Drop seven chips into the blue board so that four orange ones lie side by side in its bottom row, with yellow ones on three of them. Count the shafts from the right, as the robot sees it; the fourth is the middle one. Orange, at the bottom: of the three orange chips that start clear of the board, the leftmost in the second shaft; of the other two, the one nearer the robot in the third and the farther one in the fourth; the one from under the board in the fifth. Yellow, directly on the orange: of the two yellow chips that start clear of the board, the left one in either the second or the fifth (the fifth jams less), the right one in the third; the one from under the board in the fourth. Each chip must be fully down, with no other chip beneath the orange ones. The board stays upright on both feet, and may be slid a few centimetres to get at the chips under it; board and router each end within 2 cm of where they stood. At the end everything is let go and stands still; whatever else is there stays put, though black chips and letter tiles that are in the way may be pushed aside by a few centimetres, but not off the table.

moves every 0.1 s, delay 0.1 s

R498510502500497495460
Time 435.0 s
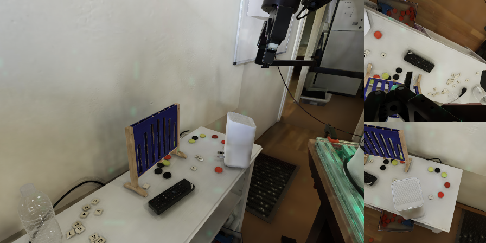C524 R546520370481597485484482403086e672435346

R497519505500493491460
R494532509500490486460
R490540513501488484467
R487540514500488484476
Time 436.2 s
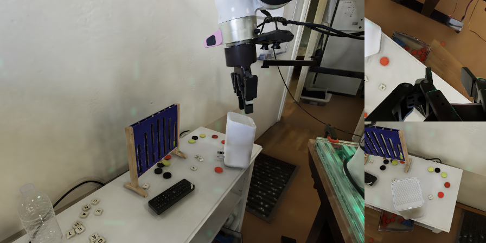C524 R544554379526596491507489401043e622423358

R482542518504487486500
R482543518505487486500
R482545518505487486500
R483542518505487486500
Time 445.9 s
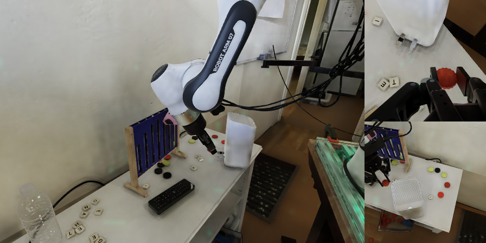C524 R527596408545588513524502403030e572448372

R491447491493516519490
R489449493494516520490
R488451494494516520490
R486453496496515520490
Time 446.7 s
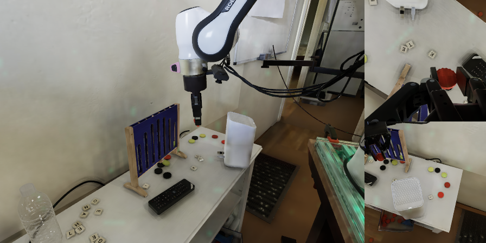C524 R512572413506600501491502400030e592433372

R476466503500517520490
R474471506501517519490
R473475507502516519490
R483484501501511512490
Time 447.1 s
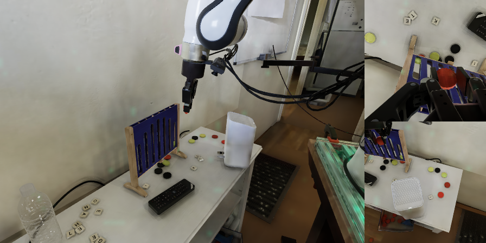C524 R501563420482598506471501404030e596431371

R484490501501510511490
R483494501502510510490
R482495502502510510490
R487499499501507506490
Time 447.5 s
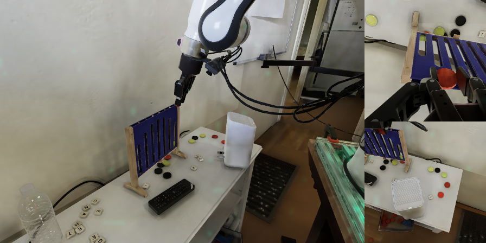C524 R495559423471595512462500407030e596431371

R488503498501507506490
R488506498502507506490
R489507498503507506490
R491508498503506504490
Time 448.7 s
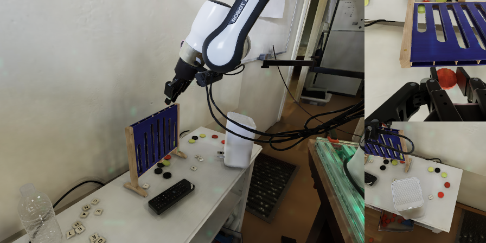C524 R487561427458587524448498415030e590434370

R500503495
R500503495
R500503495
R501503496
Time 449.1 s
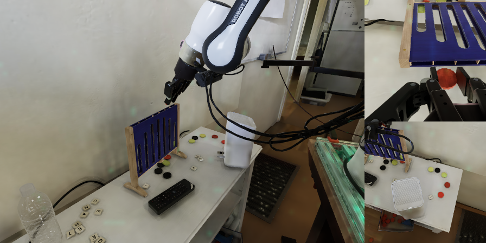C524 R487561426458588524448498414030e589434370

R502503498
R501501500
hold
hold
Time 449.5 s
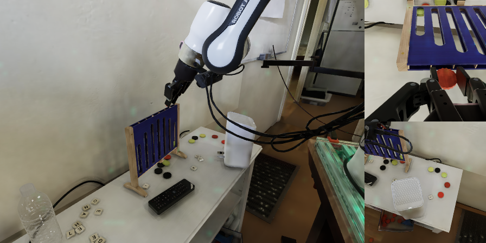C524 R488562425459588524448499414030e589434369

hold
R499499501
hold
hold
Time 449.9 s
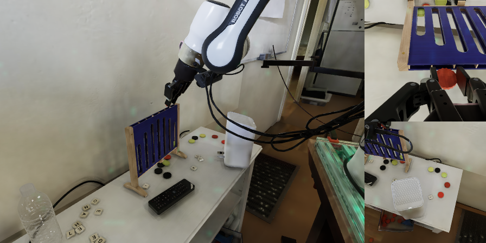C524 R487561425459588524448499414030e589434369

hold
R498501501
R495502502
R495503502
R496503502
R497505501
R498505501
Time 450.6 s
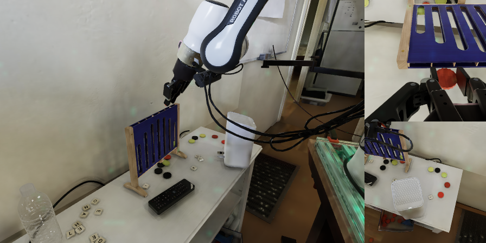C524 R487561426460588524448499414030e588434369

R498505501
R497506501
R497507501
R497509501
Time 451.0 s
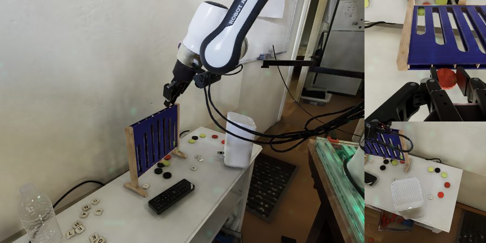C524 R487563426460589524448499414030e588435370

R497508501
R496508501
R496505501
R496503501
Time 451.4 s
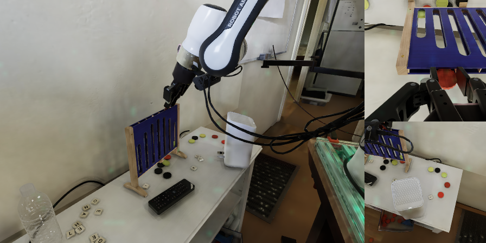C524 R487565426461589523448500414030e587435370

R496502501
R496501501
R497501501
R497501501
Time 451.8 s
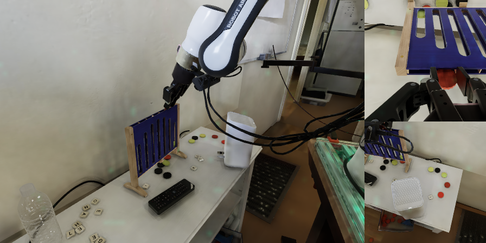C524 R486565426460589523448499414030e586436370

R498501501
hold
hold
hold
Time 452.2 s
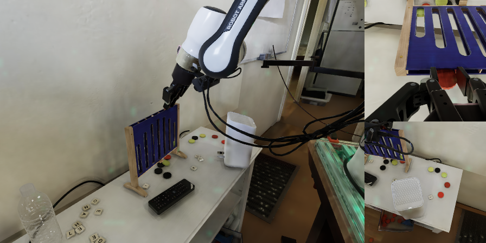C524 R486565426459588523448499415030e586436371

hold
hold
R499500501
hold
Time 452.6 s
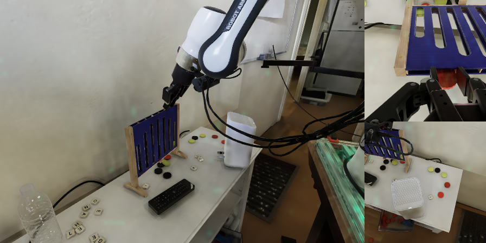C524 R485565426459588523448499415030e586436371

hold
hold
hold
hold
hold
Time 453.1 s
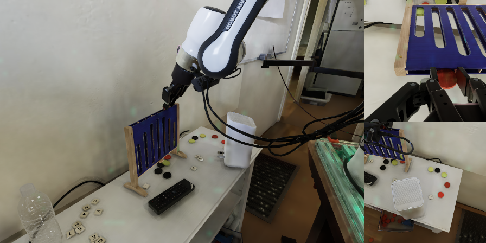C524 R485565426459588523448499414030e586436371

hold
R500500500500500500518
R500501500500500500518
R500500500500500500518
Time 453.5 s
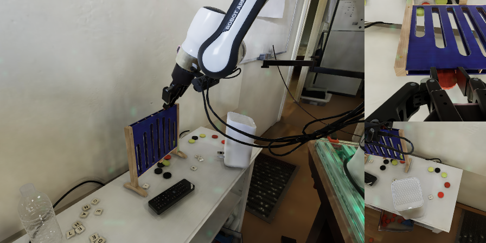C524 R485565426459588523448499414037e586436371

R500500500500500500511
hold
hold
hold
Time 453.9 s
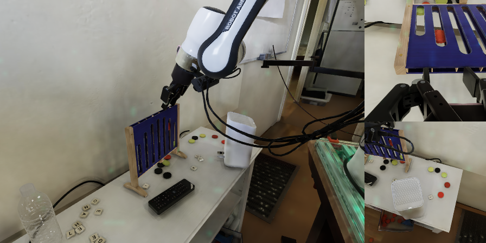C524 R485565426459588523448499414049e586436371

hold
hold
hold
hold
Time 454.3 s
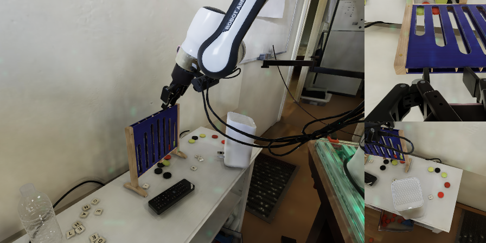C524 R485565426459588523448499414049e585436371

hold
hold
R506499500499506499500
R511497501499511498500
R520494502497519496500
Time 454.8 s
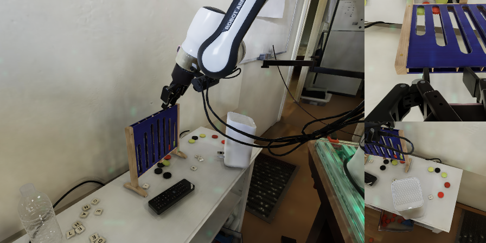C524 R486565428461588526444499417049e585436368

R528492500496524495500
R533491501494527495500
R537489502493528494500
R539489504492528494500
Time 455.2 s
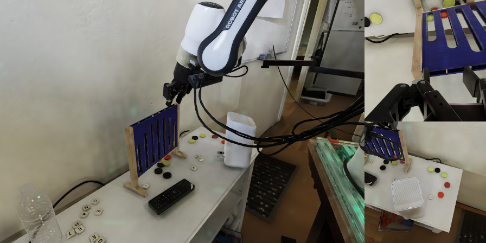C524 R493563431473591530425499434049e586435362

R541488506492528494500
R540488508491528495500
R538488509491528495500
R536489511490528496500
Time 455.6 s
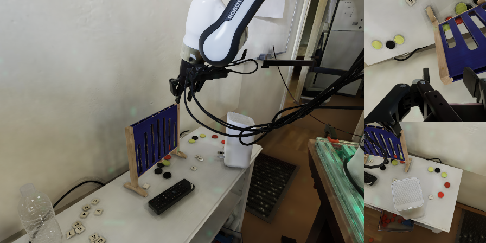C524 R504562435485595529410499457049e588433360

R534490512490528496500
R532491512489529497500
R531492513488529498500
R530493515488529499500
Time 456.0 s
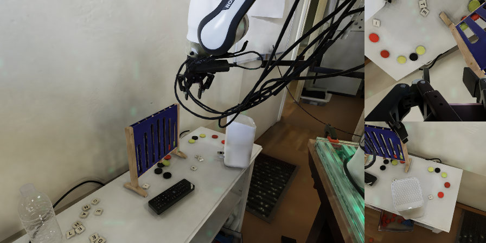C524 R511561439494597523402499479049e590432362

R529494517488529499500
R528495518488529499500
R527497518488529499500
R526499519489529500500
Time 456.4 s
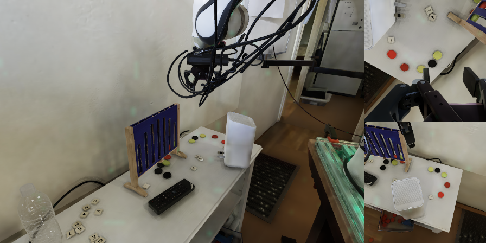C524 R519560445498599512400497506049e590432365

R525501520490529500500
R518502514493521499500
R516503513494520499500
R514503510494519499500
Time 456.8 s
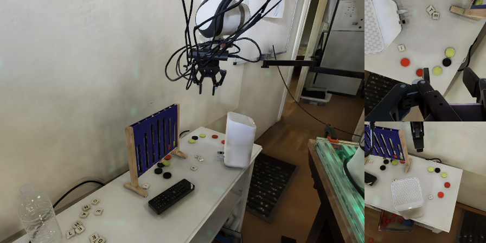C524 R525560451498600505404497528049e590433368

R513503510494519499500
R511502508495515499500
R510501507495515499500
R509501505495515499500
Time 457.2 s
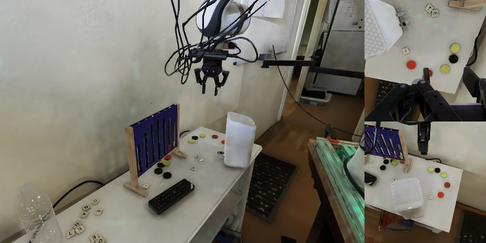C524 R529562455497600500410497543049e588434370

R508501504495516499500
R508501505495516500500
R509501505496515500500
R509501504496515500500
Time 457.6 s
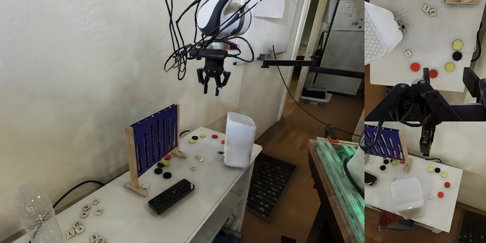C524 R530562457495600498415497553049e588435371

R507500502496511499500
R505499500497508498500
R503498498497506498500
R502498498498505498500
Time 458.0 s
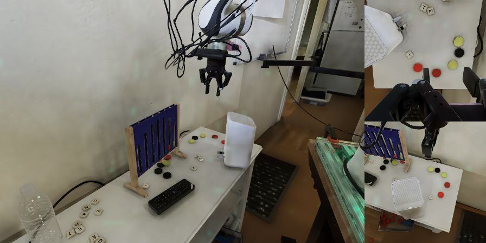C524 R531563458494600497419497558049e588435372

R502498498498504498500
R503499498498504498500
R503499499498503498500
R503499500
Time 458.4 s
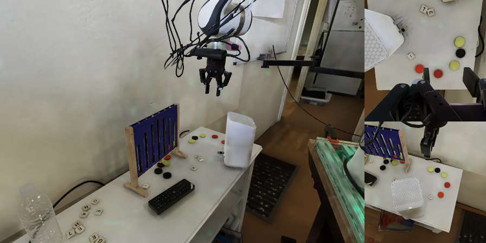C524 R531563457495600496420498560049e587435372

R503499501
R502499501
R502499501
hold
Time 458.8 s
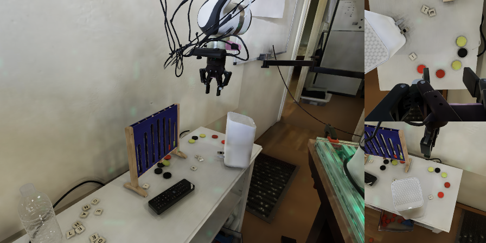C524 R532562457495600495421499561049e587436371

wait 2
Re490504490
Re480509481
Re470515473
R496502500e464520470
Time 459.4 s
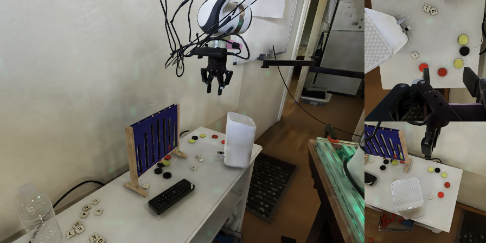C524 R533561457496600494422500562049e584437368

R497503501e460525469
R499503503e460528469
R501502504e462531469
R501500504e464532471
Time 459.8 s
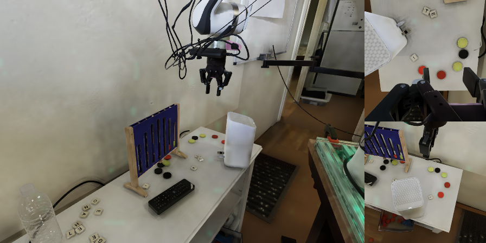C524 R532563457496600495421500561049e573445359

R501499503e467533473
R501499501e470534474
Re472535476
Re473537477
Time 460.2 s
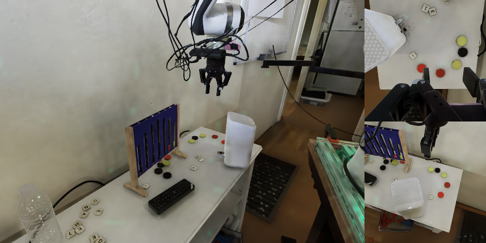C524 R532562457496600495421500561049e564454352

Re475539479
Re476541481
Re479540484
hold
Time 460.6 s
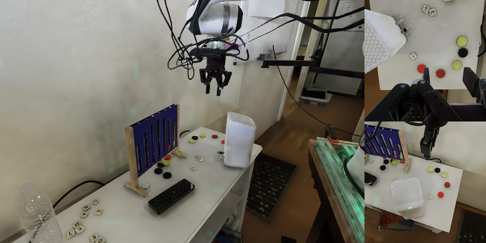C524 R532563457496600495421500561049e558464347

hold
hold
R498497498
R498496497499500503500
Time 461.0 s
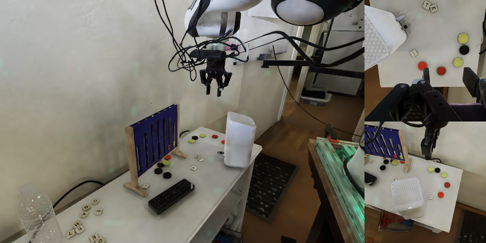C524 R532563458498600497421500561049e555470344

R498497498
R499498497
R499500496
R500501496
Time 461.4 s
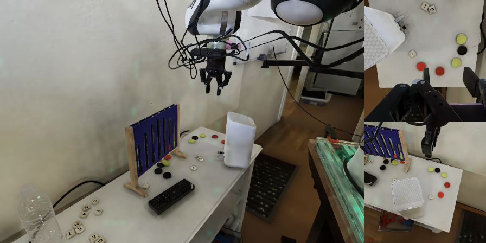C524 R532562457497600496420499561049e555470344

R500501497
R500500497
R500500498
hold
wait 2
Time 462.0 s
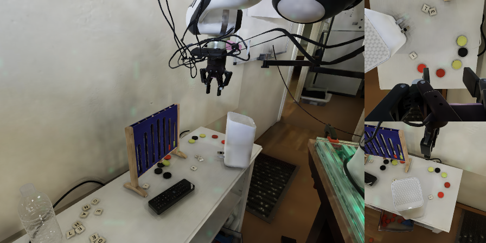C524 R532562457495600495421499561049e555469344

hold
hold
R500502501
R500502501
hold
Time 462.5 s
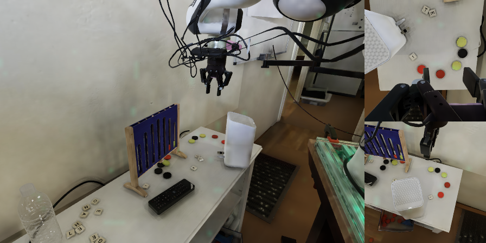C524 R532562457495600495420499561049e555469344

hold
hold
hold
hold
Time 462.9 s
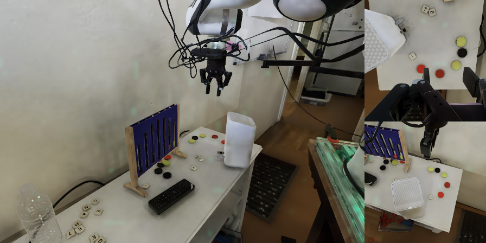C524 R532563457495600496420499561049e555469344

R500503499499506500500
R499506498499512500500
R502516503499519501500
R505525508499524501500
R509533514499527501500
